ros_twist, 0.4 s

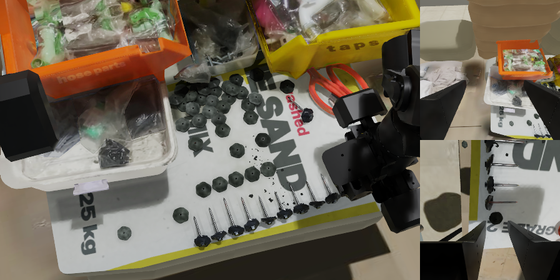R 232 -272 30, -4 1 -100, 100 2 -4, 31. L 349 165 328, 75 -1 -66, -3 -100 -2, 86. Camera 104 5 739, 33 -11 -94, -31 -95 0

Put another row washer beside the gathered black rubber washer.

right_twist: {linear: {x: -0.002, y: 0.000, z: 0.047}, angular: {x: 0.00, y: 0.00, z: 0.00}}
right_gripper: {position: 0.031}
left_twist: {linear: {x: 0.000, y: 0.000, z: 0.000}, angular: {x: 0.00, y: 0.00, z: 0.00}}
left_gripper: {position: 0.086}
